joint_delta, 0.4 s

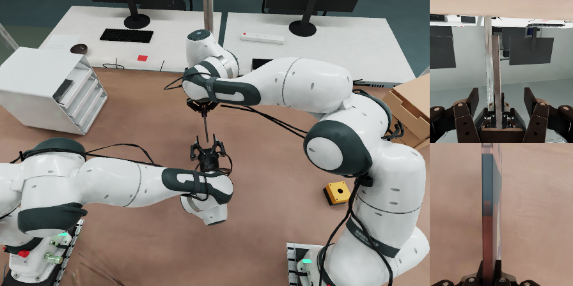R joints 27 30 21 -84 -12 112 38, 502 -37 242, -1 0 -100, 21 -98 0, 12. L joints -81 50 6 -91 87 93 39, 423 -51 186, 97 22 1, -22 97 -1, 65. Camera -112 -145 989, 53 6 -84, 10 -100 0

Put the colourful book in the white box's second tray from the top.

R500502500502500500500488 L505498496502502513507501
